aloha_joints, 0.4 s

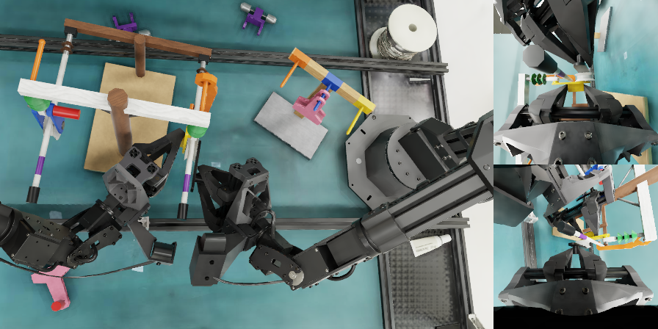R joints 35 11 34 -70 67 69, -46 -86 114, 67 55 -49, 63 -9 77, 10. L joints -22 32 19 105 76 -53, 3 -43 125, 73 -69 -4, -4 2 -100, 36. Camera -171 -3 758, 22 -22 -95, -3 -97 22
[-0.390, 0.560, 0.325, 1.840, 1.324, -0.923, 0.44, 0.607, 0.186, 0.592, -1.230, 1.165, 1.197, 0.12]

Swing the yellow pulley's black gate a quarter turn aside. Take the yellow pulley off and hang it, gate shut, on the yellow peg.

[-0.390, 0.560, 0.325, 1.840, 1.324, -0.923, 0.30, 0.620, 0.212, 0.594, -1.236, 1.158, 1.227, 0.08]
